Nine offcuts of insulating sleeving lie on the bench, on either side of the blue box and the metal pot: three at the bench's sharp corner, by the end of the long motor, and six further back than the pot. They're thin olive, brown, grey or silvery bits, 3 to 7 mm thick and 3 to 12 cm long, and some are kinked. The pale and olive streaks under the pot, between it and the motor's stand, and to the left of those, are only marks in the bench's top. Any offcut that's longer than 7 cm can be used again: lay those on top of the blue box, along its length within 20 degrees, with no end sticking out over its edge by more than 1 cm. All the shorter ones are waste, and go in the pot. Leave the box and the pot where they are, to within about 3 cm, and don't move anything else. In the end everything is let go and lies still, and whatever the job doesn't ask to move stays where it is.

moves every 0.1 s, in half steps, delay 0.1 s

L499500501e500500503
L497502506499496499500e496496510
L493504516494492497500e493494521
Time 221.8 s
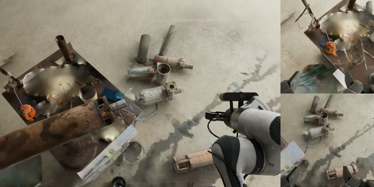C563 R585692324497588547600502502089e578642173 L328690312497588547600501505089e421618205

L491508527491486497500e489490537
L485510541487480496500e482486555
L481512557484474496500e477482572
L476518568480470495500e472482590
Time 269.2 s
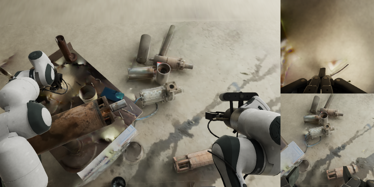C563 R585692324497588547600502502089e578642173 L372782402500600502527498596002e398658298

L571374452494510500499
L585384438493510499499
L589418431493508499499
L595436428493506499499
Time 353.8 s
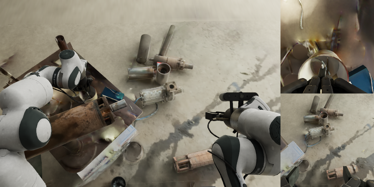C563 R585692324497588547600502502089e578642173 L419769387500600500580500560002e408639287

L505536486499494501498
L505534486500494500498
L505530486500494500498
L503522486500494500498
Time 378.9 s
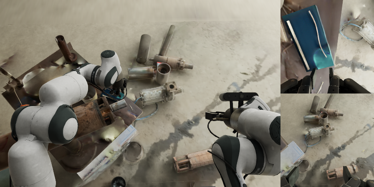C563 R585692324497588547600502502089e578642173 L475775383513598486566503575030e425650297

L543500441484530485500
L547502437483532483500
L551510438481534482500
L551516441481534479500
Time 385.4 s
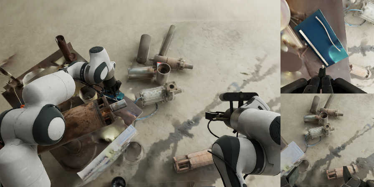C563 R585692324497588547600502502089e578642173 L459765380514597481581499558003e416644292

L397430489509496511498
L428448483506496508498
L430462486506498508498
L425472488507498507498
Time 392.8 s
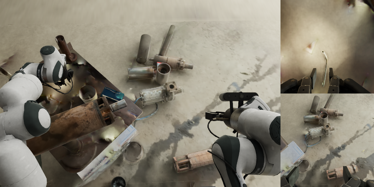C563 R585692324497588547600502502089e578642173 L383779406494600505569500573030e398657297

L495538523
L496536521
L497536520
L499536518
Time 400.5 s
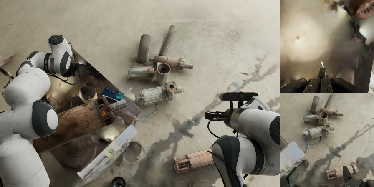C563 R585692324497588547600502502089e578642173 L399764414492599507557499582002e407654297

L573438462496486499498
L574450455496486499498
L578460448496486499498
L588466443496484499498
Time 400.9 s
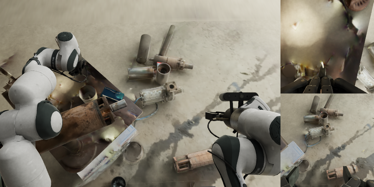C563 R585692324497588547600502502089e578642173 L410759412492599506551499586002e412650296

L576468448496488499498
L580468446496486499498
L580468446496486499498
L588468443499484499498
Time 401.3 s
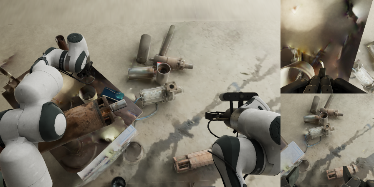C563 R585692324497588547600502502089e578642173 L422759409492600505545499589002e416648295

L570468448499488499498
L573474445499488499498
L574478444499486499498
L574482444499484499498
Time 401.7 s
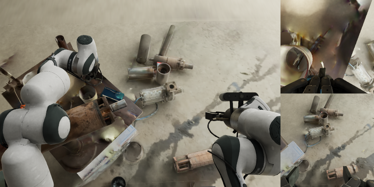C563 R585692324497588547600502502089e578642173 L435760404492600503538501592002e421646294

L574498438500484500498
L573510434501484499498
L554510438501488499498
L544518437503486500498
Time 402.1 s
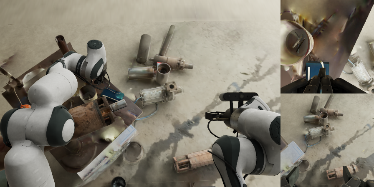C563 R585692324497588547600502502089e578642173 L445764398492600502532501595002e424645293

L537522439503486500498
L525510449503490500498
L519512454501490501498
L514512463503490503498
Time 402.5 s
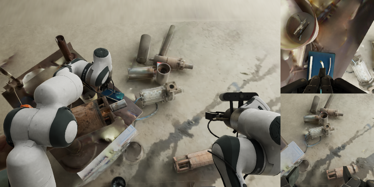C563 R585692324497588547600502502089e578642173 L451771393493600501526501596002e426645293

L508510469503492503498
L507512476503496503498
L504514482
L501512487
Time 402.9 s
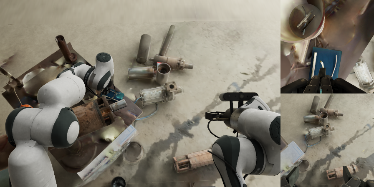C563 R585692324497588547600502502089e578642173 L452775389492600500523501597002e427645293

L501510490504498501498
L501502493
L500498494
L500498494
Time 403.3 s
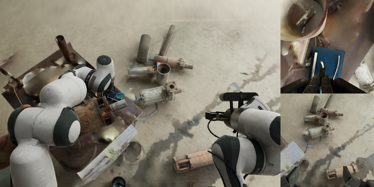C563 R585692324497588547600502502089e578642173 L453779389493600501522501598002e427646294

L500500494
L500502494
L500498494
L500492494
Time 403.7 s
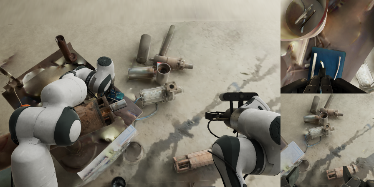C563 R585692324497588547600502502089e578642173 L453781389493600501521501598002e428647295

L499486496
L499486496
L499486496
L500486494
L500486494
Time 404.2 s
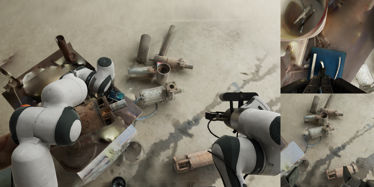C563 R585692324497588547600502502089e578642173 L453782389492600501522500598002e428647295

L500486492
L498486493
L496486493
L497490494
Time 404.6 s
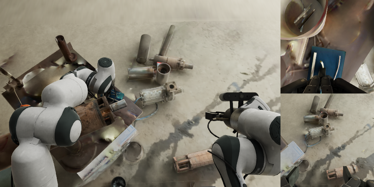C563 R585692324497588547600502502089e578642173 L453780389492600502522500598002e428646294

L497494497
hold
hold
hold
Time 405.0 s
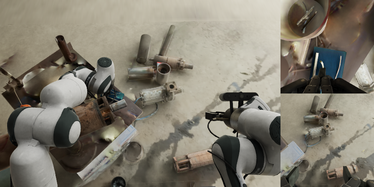C563 R585692324497588547600502502089e578642173 L452779388492600502522500598002e428645293

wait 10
L503502503500492500498
L501502504500484500498
L501502504500486500514
L501504504499492499513
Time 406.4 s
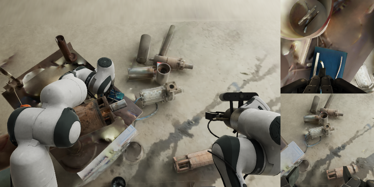C563 R585692324497588547600502502089e578642173 L452779388491600502517499599004e428645293

L503504503499496499511
L503504503
L503474503
L504446504
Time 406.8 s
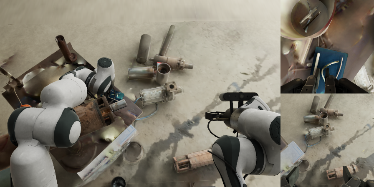C563 R585692324497588547600502502089e578642173 L452779389492600503516499599015e428645292

L499402501497498500530
L494364494497500500530
L484348488497502500526
L474346481496504499517
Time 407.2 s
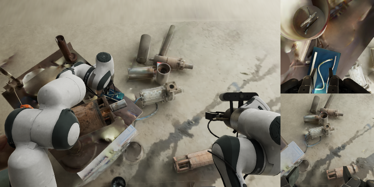C563 R585692324497588547600502502089e578642173 L451763391491600504514498599041e428640288

L477392475496504499508
L483438475494504497500
L493478473494504497500
L501500473493504496500
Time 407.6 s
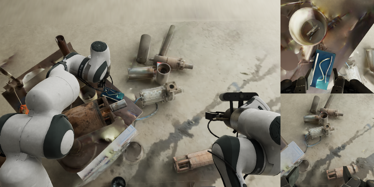C563 R585692324497588547600502502089e578642173 L448752392490599504514497599046e427635284

L504504473493504496500
L502500477494504497500
L500496483
L497492489
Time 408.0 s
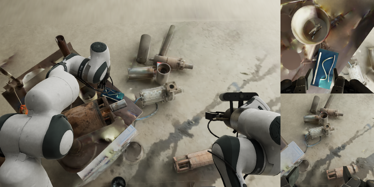C563 R585692324497588547600502502089e578642173 L449754389491600502515500599046e426635283

L498492493
L499492496
L500494497
hold
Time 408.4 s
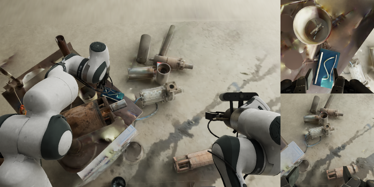C563 R585692324497588547600502502089e578642173 L449753388491600501516500599046e426634283

hold
hold
hold
hold
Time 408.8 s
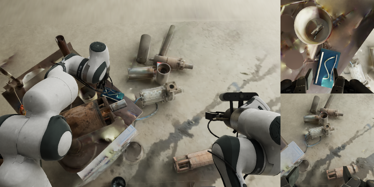C563 R585692324497588547600502502089e578642173 L449752388491600501516500599046e426634283

hold
hold
hold
hold
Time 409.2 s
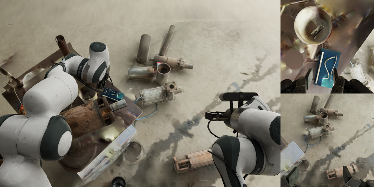C563 R585692324497588547600502502089e578642173 L449753388491600501516500599046e426634283

hold
hold
hold
hold
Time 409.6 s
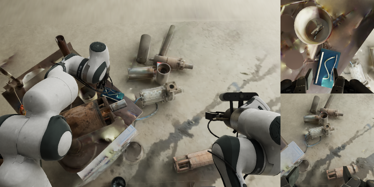C563 R585692324497588547600502502089e578642173 L449753388491600501516500599046e426634283

hold
hold
hold
hold
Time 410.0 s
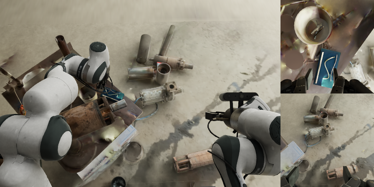C563 R585692324497588547600502502089e578642173 L449753388491600501516500599046e426634283

done
